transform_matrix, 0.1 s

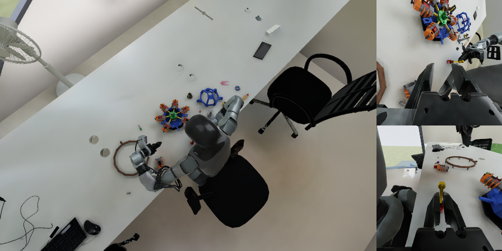R 108 -7 78, 8 96 -27, 100 -8 0, 5. L 219 171 151, 6 -78 -62, -46 -57 68, 35. Camera -76 196 1235, 23 -20 -95, -68 -74 -1
right matrix: 0.018 0.997 0.081 0.108 0.271 -0.082 0.959 -0.007 0.962 0.004 -0.271 0.078; gripper: 0.005
left matrix: 0.886 -0.460 0.057 0.219 -0.247 -0.573 -0.782 0.171 0.392 0.678 -0.621 0.151; gripper: 0.035

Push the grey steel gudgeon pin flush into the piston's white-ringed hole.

right matrix: 0.028 0.996 0.085 0.107 0.270 -0.090 0.959 -0.008 0.962 -0.003 -0.271 0.074; gripper: 0.000
left matrix: 0.886 -0.461 0.057 0.219 -0.247 -0.573 -0.782 0.171 0.393 0.678 -0.621 0.151
